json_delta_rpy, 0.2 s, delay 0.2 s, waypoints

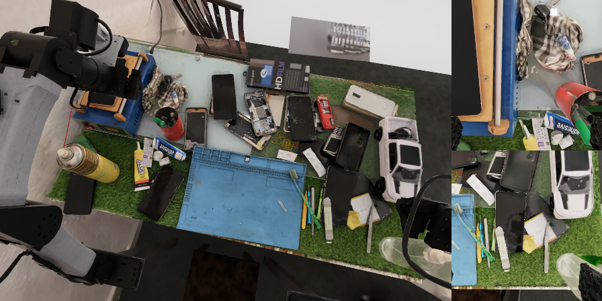R 273 -356 298, 45 0 -89, -3 -100 -1, 94. L 455 314 218, 38 1 -93, -1 -100 -1, 93. Camera 183 -2 746, 28 5 -96, 19 -98 0

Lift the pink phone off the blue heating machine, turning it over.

{"right": {"position": {"x": 0.0, "y": 0.0, "z": 0.1}}, "left": {"position": {"x": 6.9, "y": 27.4, "z": -5.2}, "rotation": {"roll": -0.3, "pitch": 2.7, "yaw": -1.6}, "grip": 1.00}}
